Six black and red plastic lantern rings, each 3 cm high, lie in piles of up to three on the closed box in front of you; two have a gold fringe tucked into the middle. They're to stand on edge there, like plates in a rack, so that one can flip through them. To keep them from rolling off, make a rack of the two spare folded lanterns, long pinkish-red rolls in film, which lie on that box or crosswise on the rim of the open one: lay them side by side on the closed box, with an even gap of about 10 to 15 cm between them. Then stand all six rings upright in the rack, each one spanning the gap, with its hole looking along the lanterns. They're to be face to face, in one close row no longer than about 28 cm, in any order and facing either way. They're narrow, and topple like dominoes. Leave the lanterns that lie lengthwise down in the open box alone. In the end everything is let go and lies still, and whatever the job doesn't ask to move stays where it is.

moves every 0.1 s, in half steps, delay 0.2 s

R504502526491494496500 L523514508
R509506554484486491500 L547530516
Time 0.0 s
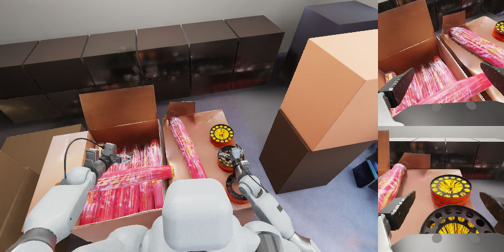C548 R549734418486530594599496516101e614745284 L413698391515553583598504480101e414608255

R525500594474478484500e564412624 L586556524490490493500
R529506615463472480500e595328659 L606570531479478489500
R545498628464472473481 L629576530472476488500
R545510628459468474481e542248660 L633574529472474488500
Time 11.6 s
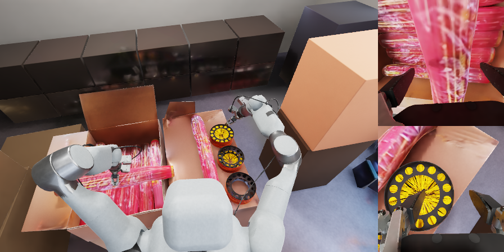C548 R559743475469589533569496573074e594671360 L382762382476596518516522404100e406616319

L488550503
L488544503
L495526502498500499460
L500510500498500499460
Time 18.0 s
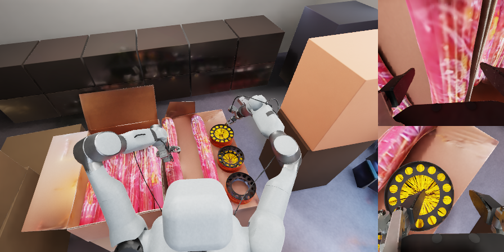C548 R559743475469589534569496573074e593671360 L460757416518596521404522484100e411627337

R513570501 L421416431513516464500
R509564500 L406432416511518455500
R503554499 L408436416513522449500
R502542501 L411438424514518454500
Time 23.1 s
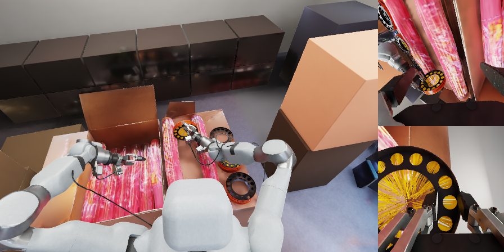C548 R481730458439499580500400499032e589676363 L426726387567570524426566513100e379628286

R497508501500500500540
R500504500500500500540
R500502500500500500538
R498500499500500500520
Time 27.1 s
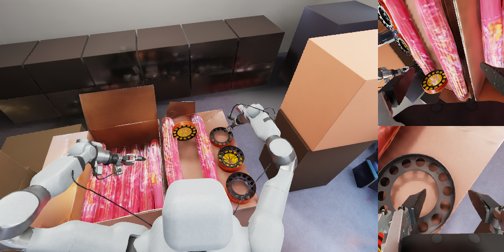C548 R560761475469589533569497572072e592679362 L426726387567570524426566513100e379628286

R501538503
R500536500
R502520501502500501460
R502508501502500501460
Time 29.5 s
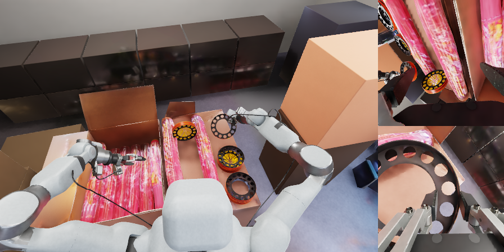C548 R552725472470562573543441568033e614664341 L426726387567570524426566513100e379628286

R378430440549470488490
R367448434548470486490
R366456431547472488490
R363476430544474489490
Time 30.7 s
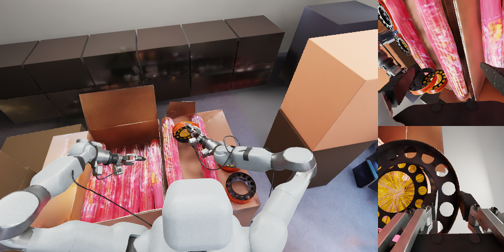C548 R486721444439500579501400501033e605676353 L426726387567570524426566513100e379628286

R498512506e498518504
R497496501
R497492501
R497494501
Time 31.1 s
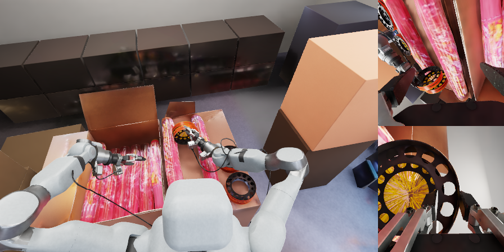C548 R486726446439499579499400499033e603680356 L426726387567570524426566513100e379628286

R497494501
hold
hold
hold
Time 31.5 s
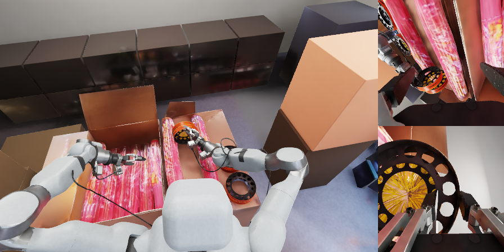C548 R486725447439499579500400498033e602681356 L426726387567570524426566513100e379628286

hold
R496512505
R492526509
R494532508
R498530504
R500518500500500500540
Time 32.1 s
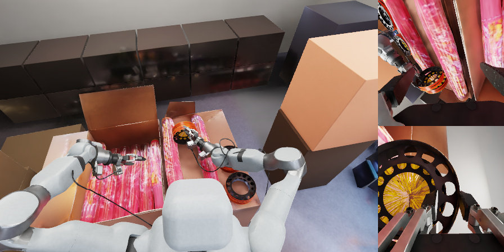C548 R485728448439499579500400498033e601682357 L426726387567570524426566513100e379628286

R499510497500500500540
R500502500500500500537
R500502500500500500519
R500502500500500500505
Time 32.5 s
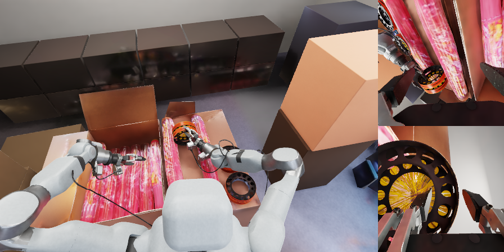C548 R485730448439498579501400498067e600684357 L426726387567570524426566513100e379628286

hold
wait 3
R510500476
R521500452
R529502438491502500500
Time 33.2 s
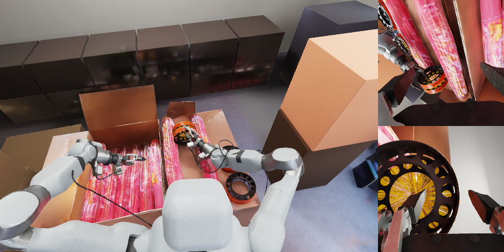C548 R485730447439498580501400498072e602683356 L426726387567570524426566513100e379628286

R528500436483502499500
R537496451464506502500
R547496466451510503500
R554486476446510503500
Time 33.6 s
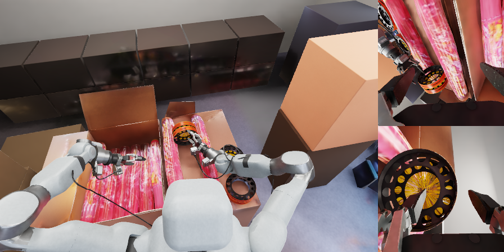C548 R493733437442511581500401513072e610679349 L426726387567570524426566513100e379628286

R559488480446510503500
R571488487448512504500e545480441
R577492488448512504500e538488447
R589496495446514503500
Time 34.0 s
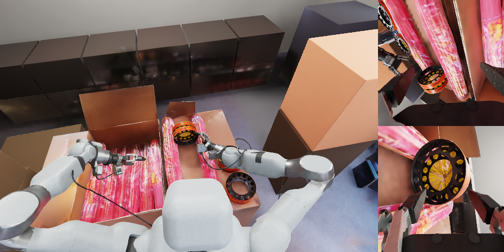C548 R505733433448543574504414552072e618672339 L426726387567570524426566513100e379628286

R598498501447514501500
R607500505447514501500
R612504507447516501500
R620510510447516501500
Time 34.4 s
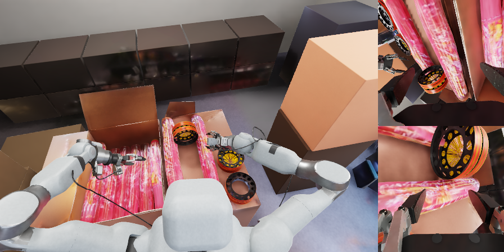C548 R523734431452569554509443581072e623669332 L426726387567570524426566513100e379628286

R626516507446516503500e493500510
R627520509447516501500e487504520
R622524509449516502500
R594522510462514501500
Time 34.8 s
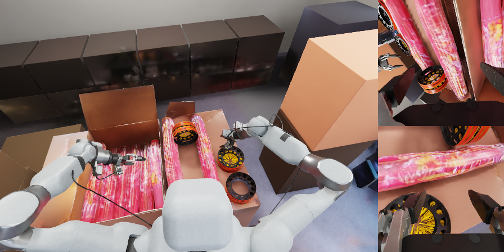C548 R546738431456586527517478596072e622668333 L426726387567570524426566513100e379628286

R572522509476510500500
R534512502489504500500
R512504503
hold
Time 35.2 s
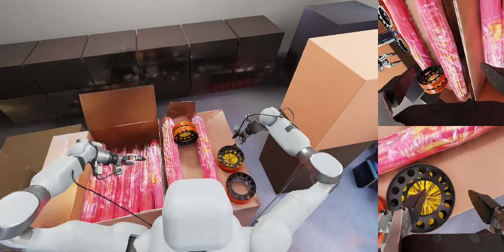C548 R560742432457589513523497597072e619668337 L426726387567570524426566513100e379628286

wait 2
R502520501
R502538501
R503562499
R504570502
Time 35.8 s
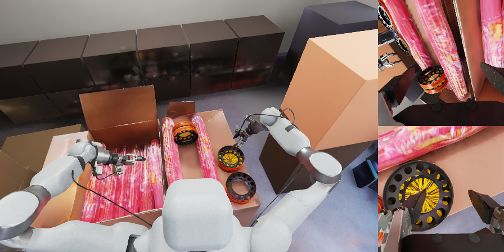C548 R560745433457589513523497597072e618669338 L426726387567570524426566513100e379628286

R503564499
R501552498
R500542500
R500540500
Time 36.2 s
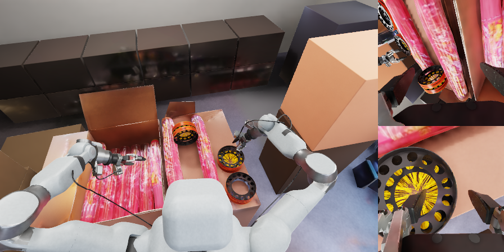C548 R561757433457589513523497597072e618673340 L426726387567570524426566513100e379628286

R500524500499500502460
R500508500499500502460
R499500502500500500460
R500500500500500500460
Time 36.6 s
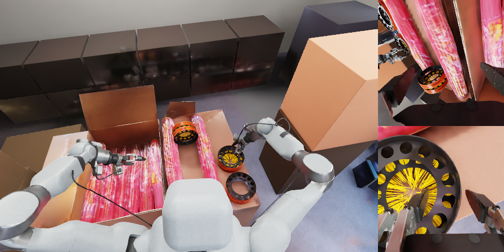C548 R561762433457589513523498597044e618675341 L426726387567570524426566513100e379628286

R500500500500500500468
R500500500500500500468
R500500500500500500468
R497480501503500499490
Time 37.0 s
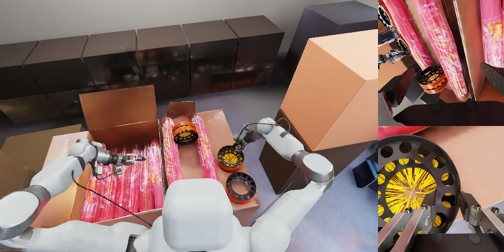C548 R561762433457589513523498597034e618675340 L426726387567570524426566513100e379628286

R497460501504500500490
R479428504522496501490
R463408504538492499490
R435394498548486499490
R419390495553484499490
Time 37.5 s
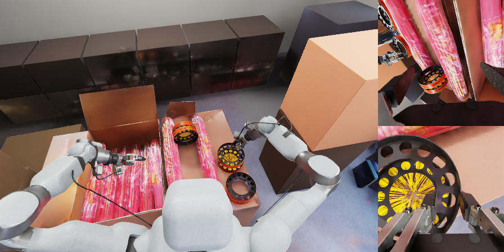C548 R559750434457587525522484596034e622672334 L426726387567570524426566513100e379628286

R407396493553484499490
R405404494553486499490e524516460
R399418491553484499490e516522474
R397428490555484500490
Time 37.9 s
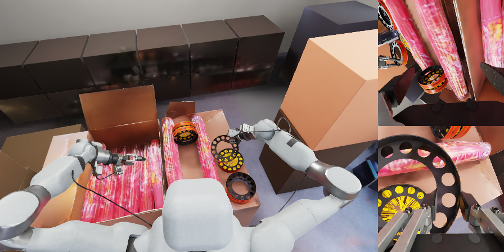C548 R544730434456573552514448584034e628672324 L426726387567570524426566513100e379628286

R391442490553484499490
R387450488551484498490
R385466489551484498490
R384478491553486499490
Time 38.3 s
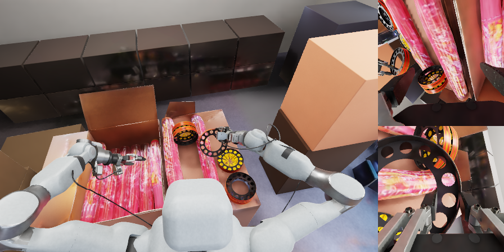C548 R524716434451548572506419558034e628675324 L426726387567570524426566513100e379628286

R383502493551486498490e465534566
R382514497549486497490e453546578
R391534505546488500490
R402548514544488499490
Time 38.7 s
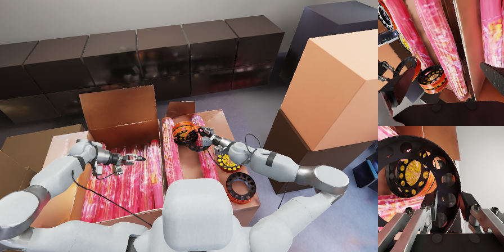C548 R501713433444518581501403522034e622680335 L426726387567570524426566513100e379628286

R444566519529494497490
R475562522516498498490
R497536516507500499490
R499514506
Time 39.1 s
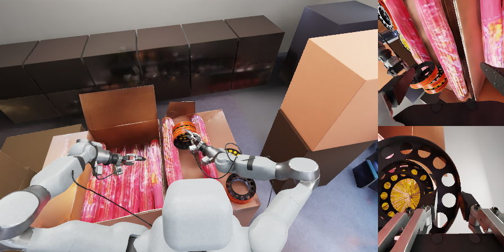C548 R488723436439499579501400499034e612688347 L426726387567570524426566513100e379628286

hold
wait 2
R499510508
R498524519
R500534515
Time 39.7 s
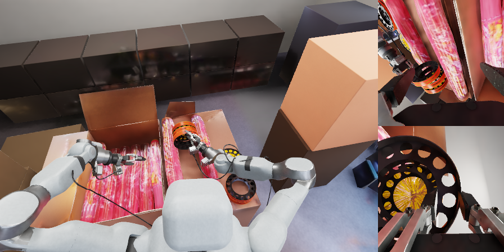C548 R488725437439498579501400498034e610690349 L426726387567570525426566513100e379628286

R500534509
R499522502498500499540
R500510500498500499540
R500502500500500500536
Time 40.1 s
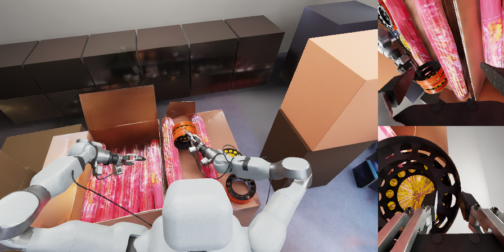C548 R487730439439498579500400498036e609692350 L426726387567570525426566513100e379628286

R500502500500500500518
R500502500500500500505
hold
hold
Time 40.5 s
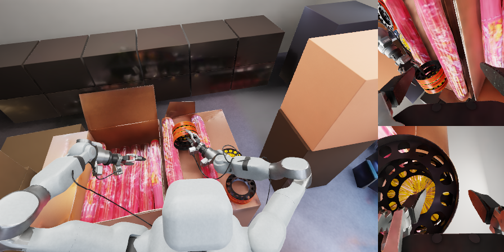C548 R487730439439498579500400498072e609692349 L426726387567570525426566513100e379628286

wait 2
R510500476
R523500451
R531502439491502500500
R528500440485502500500
R541498455469506502500
